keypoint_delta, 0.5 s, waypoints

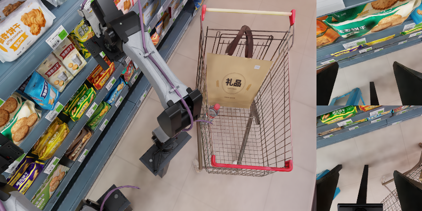R -155 572 457, -44 80 41, 69 0 72, 87. L -440 563 115, -57 58 57, 70 -1 71, 87. Camera 744, 1 90 43, 100 -1 0

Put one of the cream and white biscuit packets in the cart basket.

R460616481442375572449378564
